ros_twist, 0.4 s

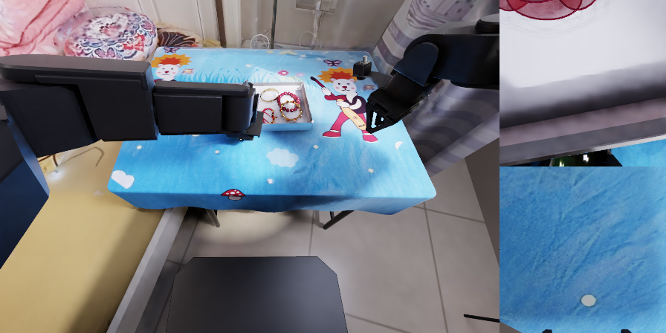R 521 -261 122, 0 -1 -100, 57 -82 1, 28. L 579 42 14, 24 0 -97, -16 -99 -4, 23. Base. Camera 217 26 469, 50 -1 -87, -1 -100 0

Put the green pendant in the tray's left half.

right_twist: {linear: {x: 0.000, y: 0.000, z: 0.000}, angular: {x: 0.00, y: 0.00, z: 0.00}}
right_gripper: {position: 0.030}
left_twist: {linear: {x: 0.018, y: 0.018, z: 0.097}, angular: {x: 0.04, y: 0.00, z: 0.03}}
left_gripper: {position: 0.018}
cmd_vel: {linear: {x: 0.000, y: 0.000}, angular: {z: 0.000}}
